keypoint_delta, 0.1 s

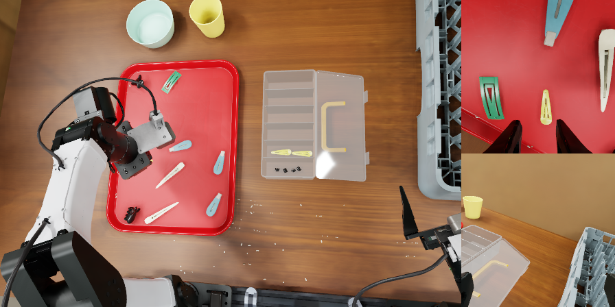R 201 663 77, -29 2 96, 93 -22 29, 94. L -349 794 169, -4 99 10, 50 11 -86, 27. Camera 869, -18 96 20, 98 18 0

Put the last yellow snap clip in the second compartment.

R500500500500499500500500500 L493513493503499490498500498
